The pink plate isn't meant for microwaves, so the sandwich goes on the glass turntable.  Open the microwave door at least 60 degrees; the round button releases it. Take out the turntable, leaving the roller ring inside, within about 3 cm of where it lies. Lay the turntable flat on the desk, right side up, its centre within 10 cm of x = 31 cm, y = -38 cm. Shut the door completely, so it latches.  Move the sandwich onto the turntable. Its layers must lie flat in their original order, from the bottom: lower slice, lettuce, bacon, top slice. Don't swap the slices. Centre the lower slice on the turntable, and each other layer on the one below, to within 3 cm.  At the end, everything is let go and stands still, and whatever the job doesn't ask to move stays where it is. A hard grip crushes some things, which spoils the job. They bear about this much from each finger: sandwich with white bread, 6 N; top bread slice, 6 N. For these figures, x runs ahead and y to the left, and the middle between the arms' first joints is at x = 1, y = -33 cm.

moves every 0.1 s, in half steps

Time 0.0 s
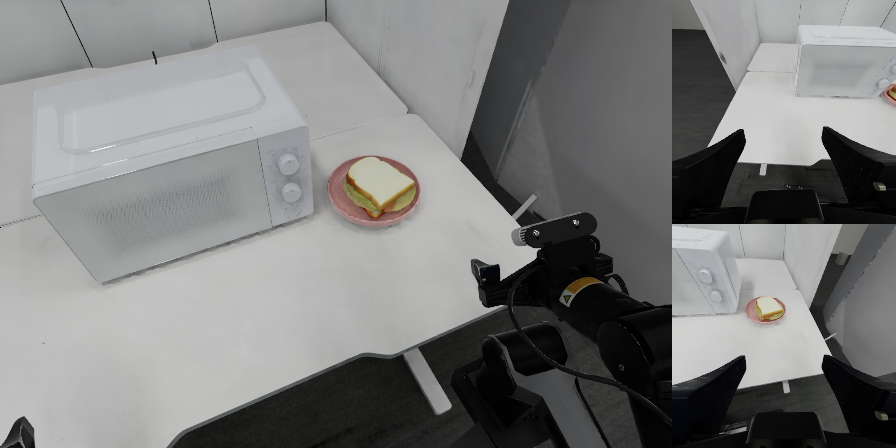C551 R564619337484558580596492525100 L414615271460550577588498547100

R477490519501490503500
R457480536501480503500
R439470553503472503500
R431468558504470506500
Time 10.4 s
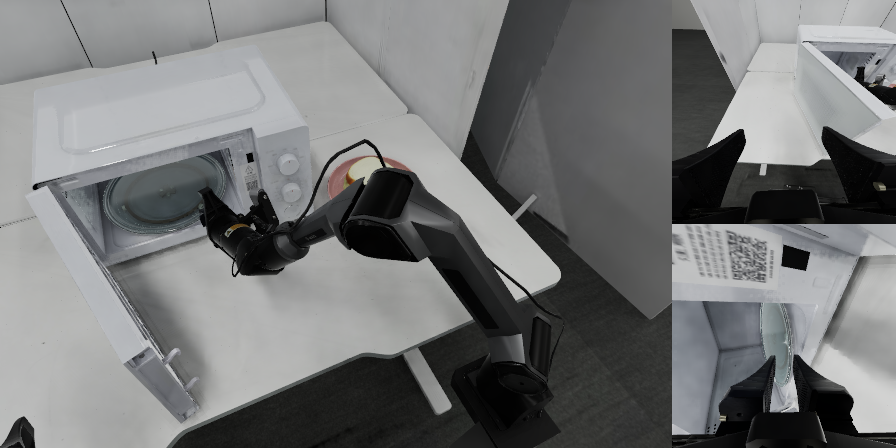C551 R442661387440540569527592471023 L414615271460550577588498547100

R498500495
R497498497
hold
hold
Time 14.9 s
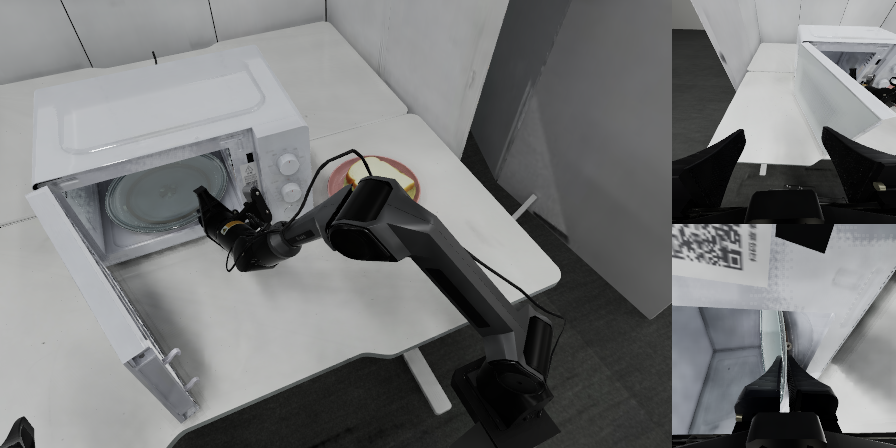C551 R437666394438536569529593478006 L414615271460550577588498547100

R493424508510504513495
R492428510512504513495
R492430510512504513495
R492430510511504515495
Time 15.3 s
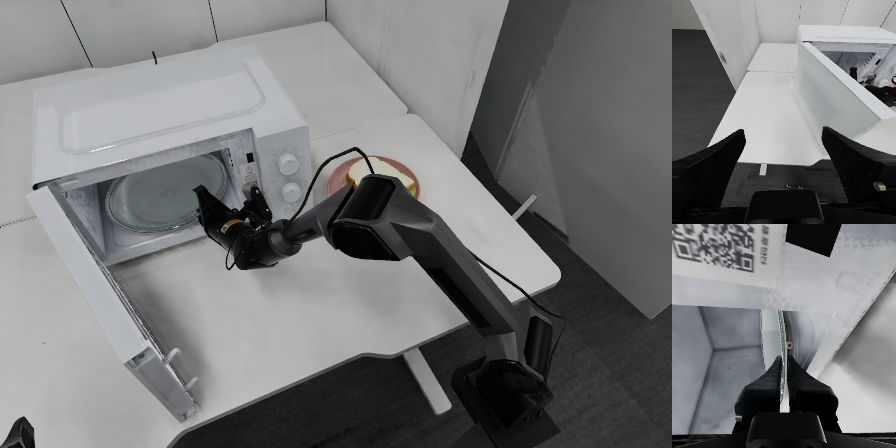C551 R438665394438537569530593478006 L414615271460550577588498547100

R492430510511504515495
R491434511512504513495
R492440510512504513495
R490448509511504511495
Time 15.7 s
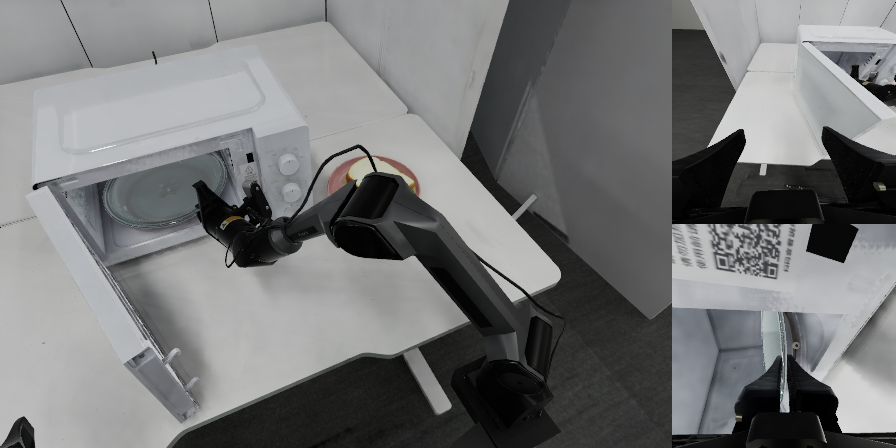C551 R437662394437534570527594479006 L414615271460550577588498547100

R493460508507502509495
R493476506504500506495
R497490503
hold
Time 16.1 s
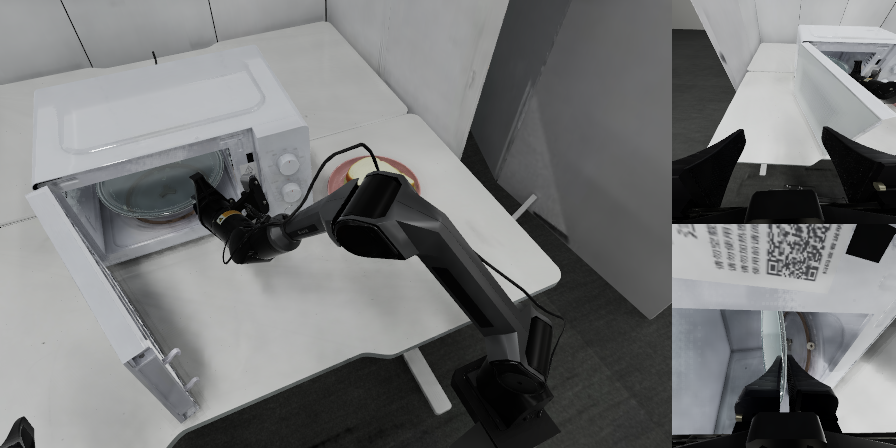C551 R437657395437530572523595481006 L414615271460550577588498547100

R498504499
hold
R500504500
R511500472
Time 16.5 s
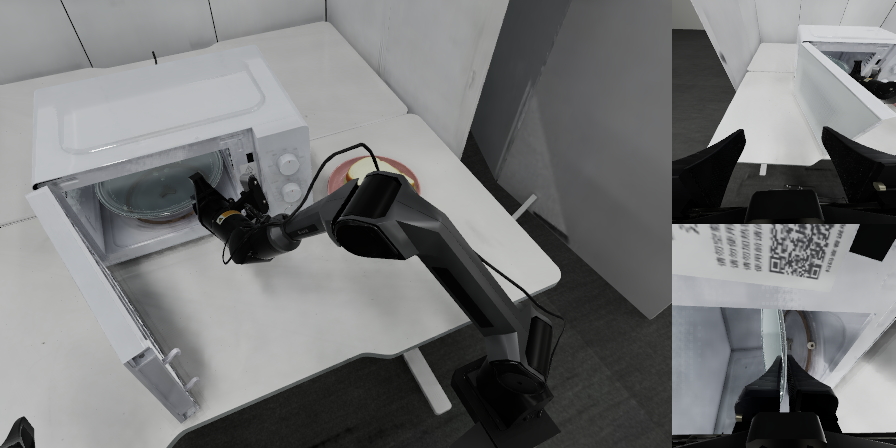C551 R436657395437530572523595481006 L414615271460550577588498547100

R523498444
R527496433
R527494423501498498495
R531492420
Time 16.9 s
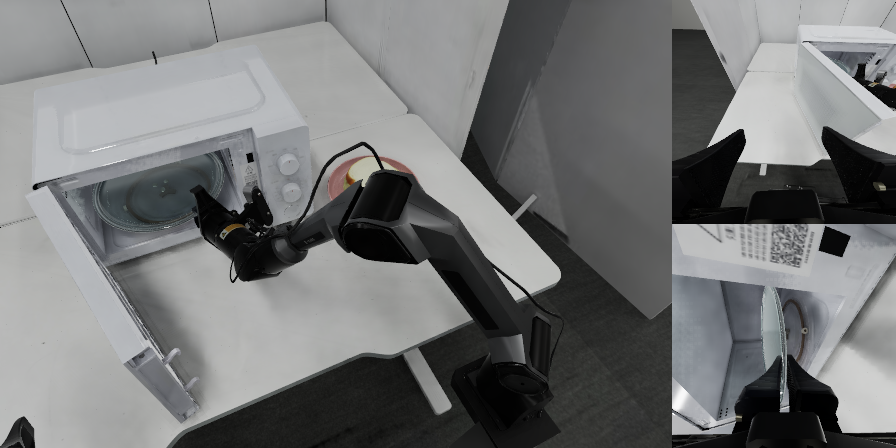C551 R440656384435530570525595482006 L414615271460550577588498547100

R536494428498500499495
R541494431496500498495
R544496429
R545498432497500497495
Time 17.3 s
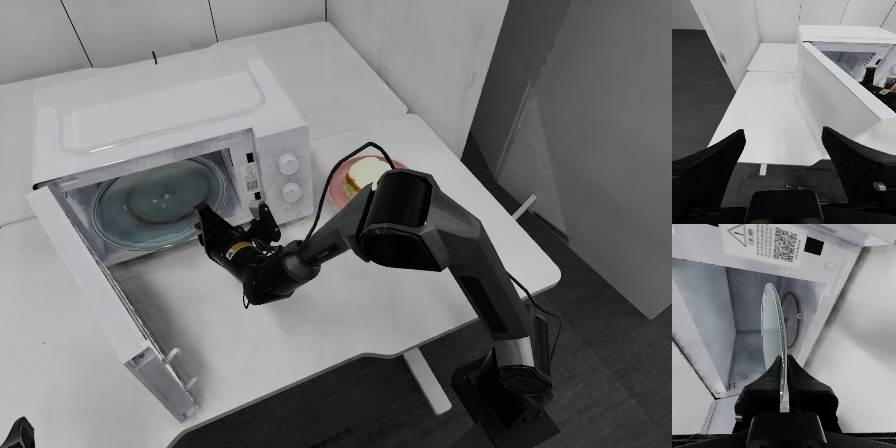C551 R445653372434530569525595482006 L414615271460550577588498547100

R550500430496498494495
R556504428496498494495
R558506433497498492495
R565510436495498491495
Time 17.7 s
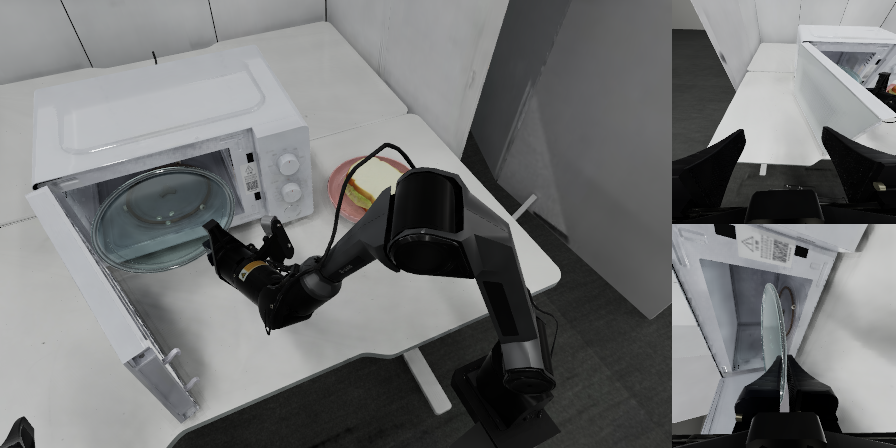C551 R452650360433533566528594482006 L414615271460550577588498547100

R572514441494496489495
R574516446494496489495
R580520453494496489495
R585524457494494489495
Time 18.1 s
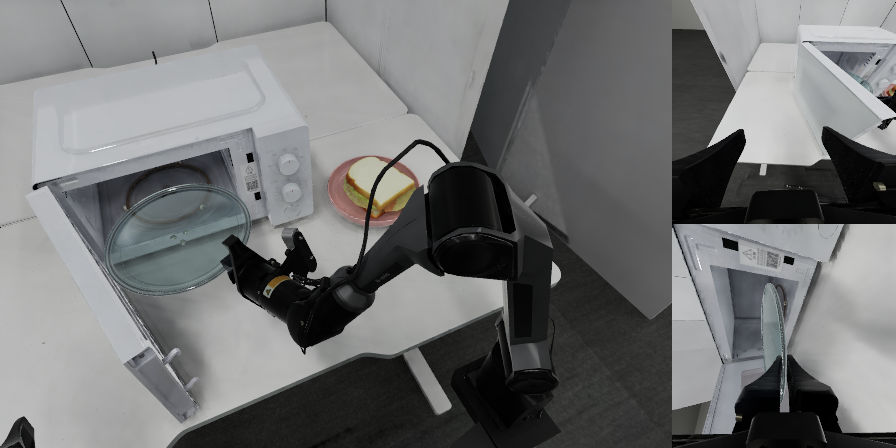C551 R462649351431537562532593480006 L414615271460550577588498547100

R584524463496494488495
R588526471496492488495
R590528474497490486495
R590528476496490488495
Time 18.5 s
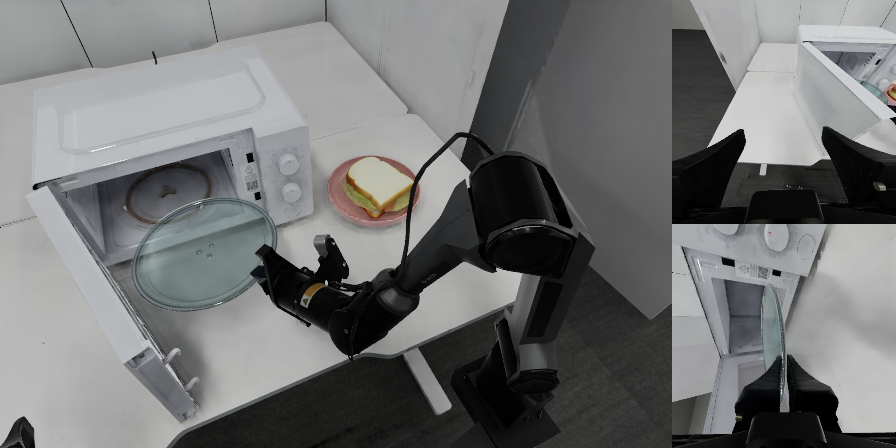C551 R475650347430541558536591479006 L414615271460550577588498547100

R592530477495488485495
R594532476495488485495
R593534478494488482495
R588546480494488482495
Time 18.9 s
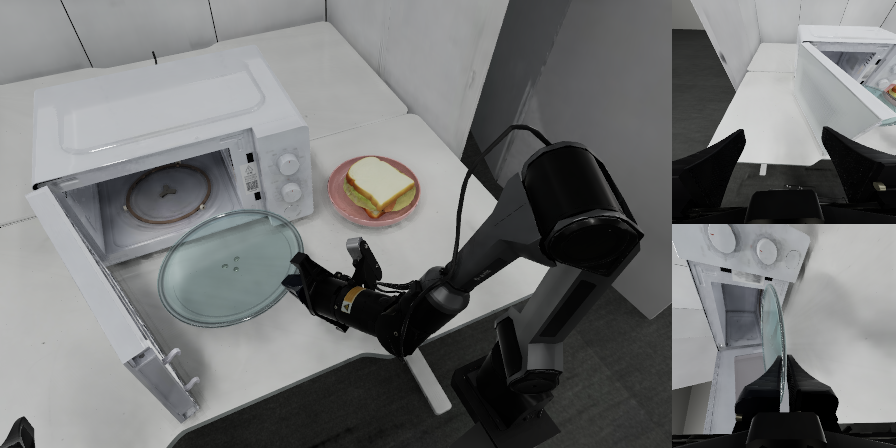C551 R488650343427545552541589480006 L414615271460550577588498547100

R580554485495492485495
R560550490496496488495
R543552496497498490495
R529550503499500491495
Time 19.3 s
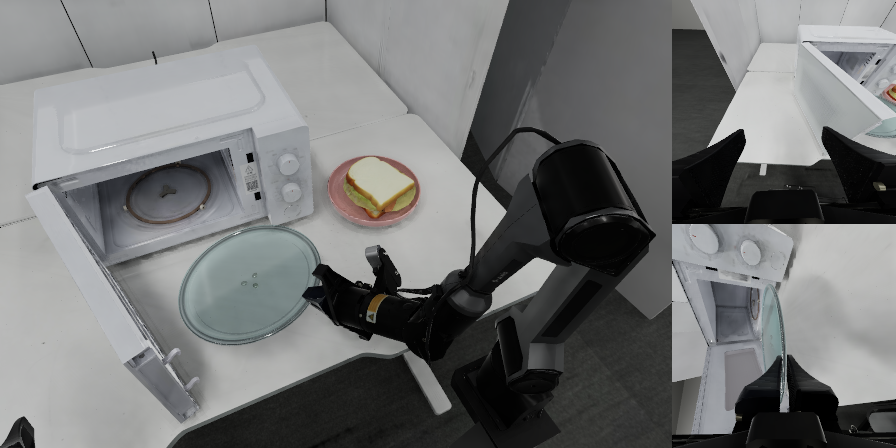C551 R494655341426548547545587480006 L414615271460550577588498547100

R526550506500502494495
R526542504501504492495
R526542506499504491495
R526540506499504491495
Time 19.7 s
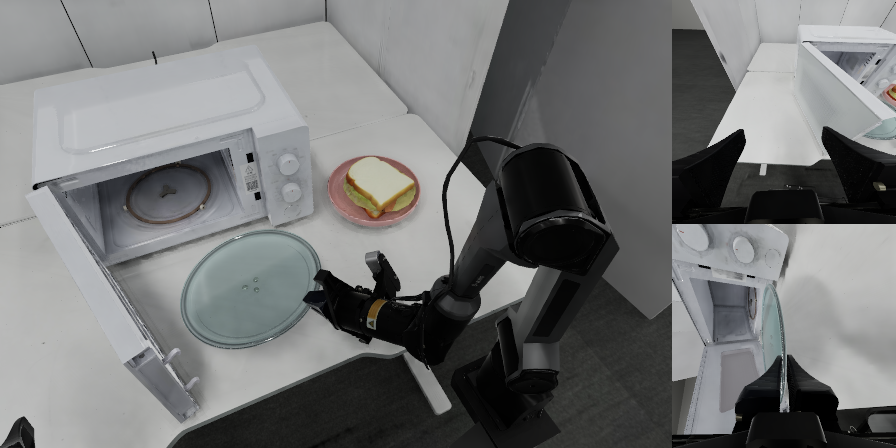C551 R494659341426548547544588481006 L414615271460550577588498547100

R526542506499504491495
R526542506502504490495
R527542507502506490495
R529540508502506490495
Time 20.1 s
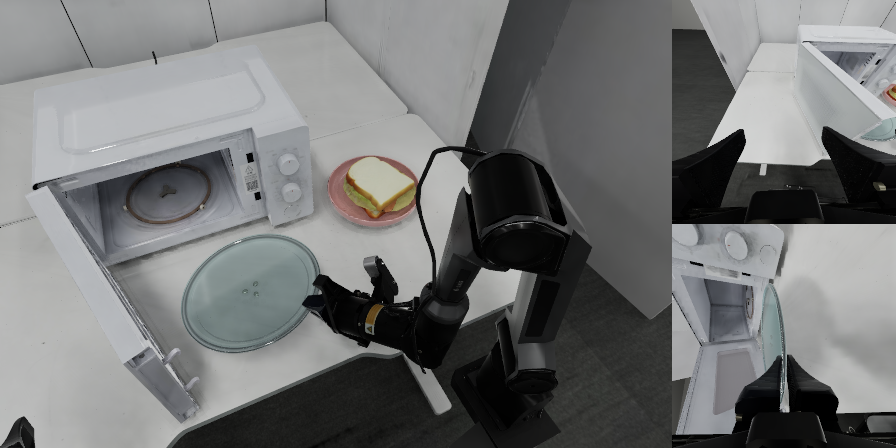C551 R494662341426548547544588481006 L414615271460550577588498547100

R529534508499506491495
R529528508501504492495
R527520507503504493495
R527516509505504493495
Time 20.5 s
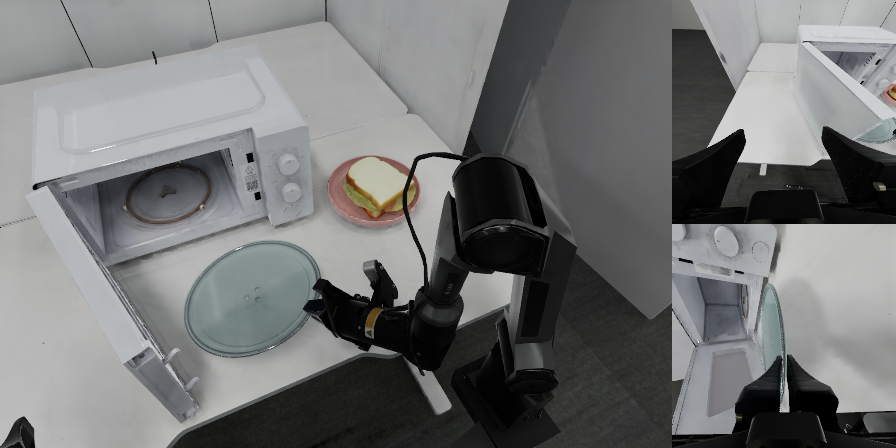C551 R494665340426550546546587479006 L414615271460550577588498547100

R526512511505506493495
R527512513505506493495
R523508512504504495495
R515502511504504500495
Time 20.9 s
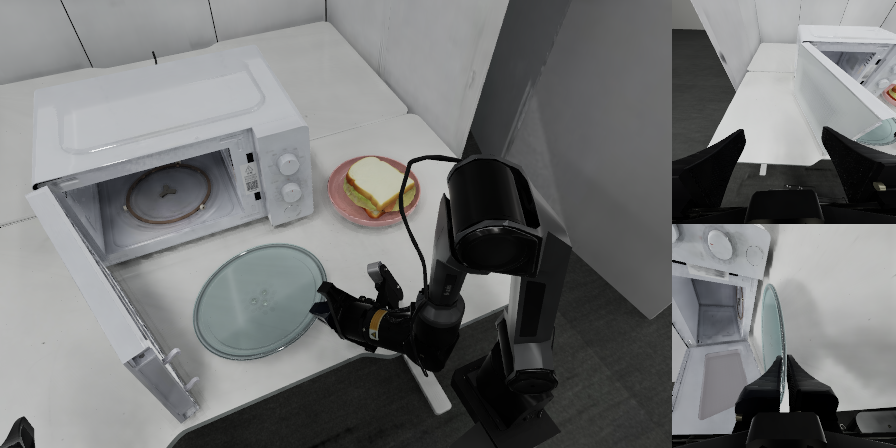C551 R497667340428552546549585479006 L414615271460550577588498547100

R505494509506504502495
R501492509
R500492506
R497492503
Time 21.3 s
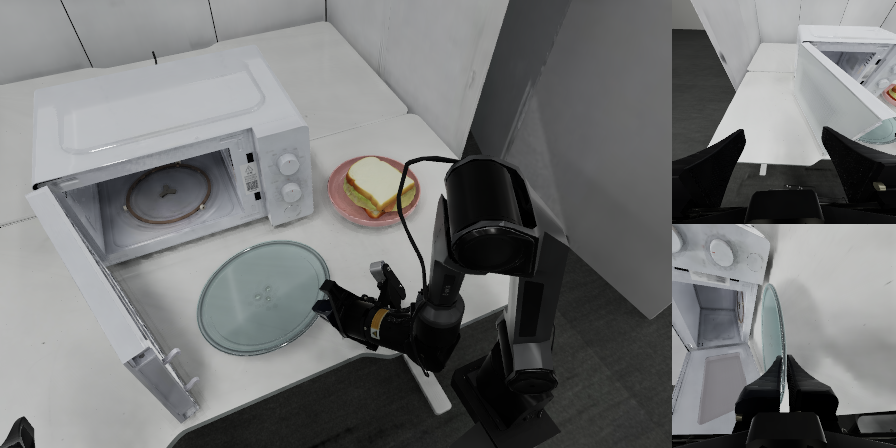C551 R498667341430552548548585479006 L414615271460550577588498547100

R496492500
R496492500
R495498502497500501540 L507506514488510502460
R495506502494502500540 L515512526479522504460
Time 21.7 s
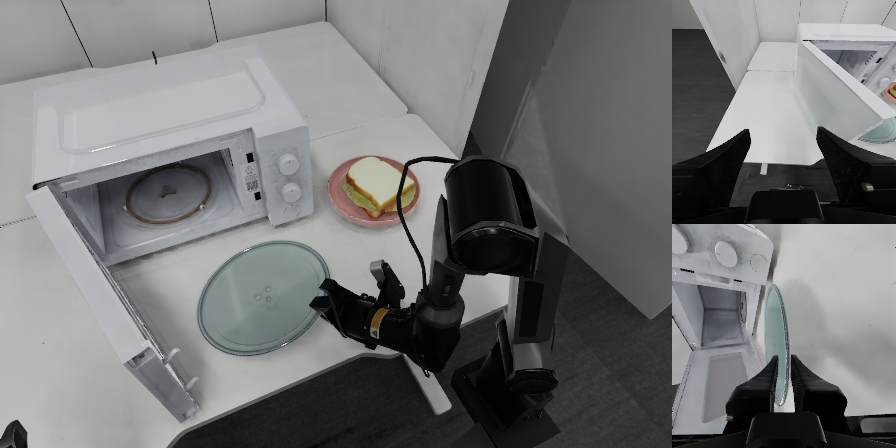C551 R498666342429550549547586480016 L414615271460551577588498547086

R498520499488502493534 L522516537470532505460
R504540495481502483514 L526516543471536503460
R507554492477502478500 L526512547473538502460
R511566485472500473500 L525508549476538501464
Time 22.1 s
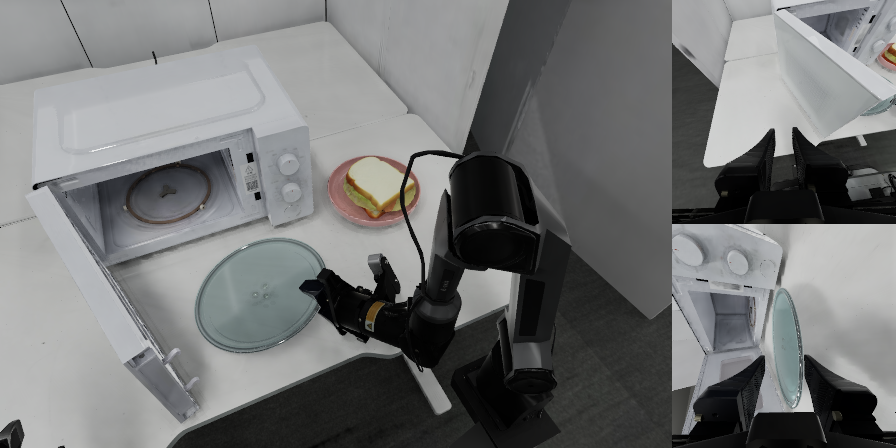C551 R495663345427545552540589479050 L417619277473564572595507529021

R515578478468500467500 L524504553480540501480
R521588476465500464500 L523504555483542499500
R527588470466500462500 L521504558486544497500
R533586466466498462500 L519506560487546495500
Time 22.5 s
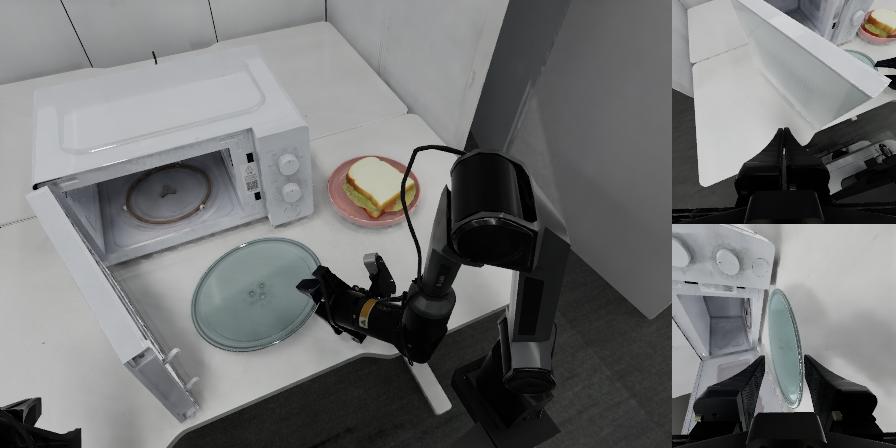C551 R494664345429548551540588474050 L420622284489574566599509507000

R545580458468496461500 L517504565492548494500
R556576454470496462500 L515506569497550492500
R559560451471496460500 L508508570500548489500
R561552452470496457500 L500506569506542490500
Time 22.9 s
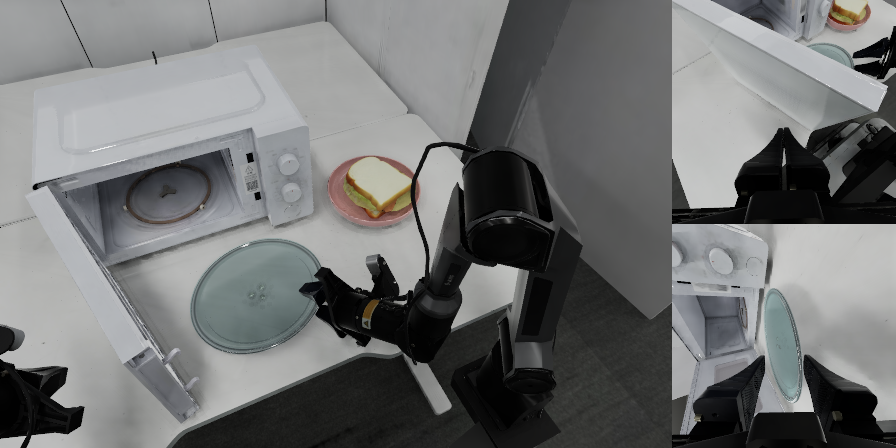C551 R495664344430552549542586470050 L422625296512578561597503477000

R558552454470496457500 L495502559507532492500
R555554456471494456500 L493500549509524493500
R553564450468492452500 L490500541510516496500
R547566448467492454500 L489500539510514496500
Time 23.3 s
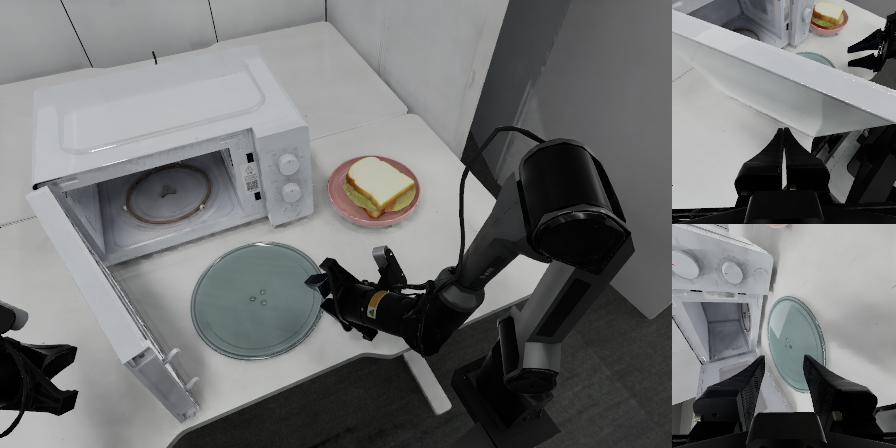C551 R498660344432553551543585469050 L421627302522576561594500465000

R542566446468490457500 L489498532510512496500
R536566443467488460500 L490496529509508495500
R535566441466486462500 L492496525508508497500
R531564439465486464500 L492496525508506497500
